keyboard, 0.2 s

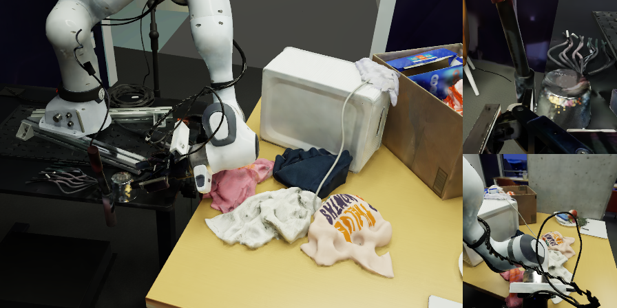R -246 780 1022, -96 30 0, -1 0 100, 83. Camera 876, 1 57 82, 100 -2 0

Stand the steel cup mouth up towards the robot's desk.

> a10 f6 j2
